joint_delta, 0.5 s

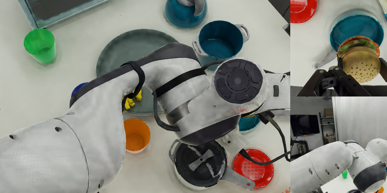R joints -24 69 23 -57 -18 145 -15, 860 -136 95, 40 7 -91, -16 99 0, 61. Camera 485 -282 918, 20 32 -93, 85 -53 0

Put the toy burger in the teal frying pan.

R503518493500500517501460
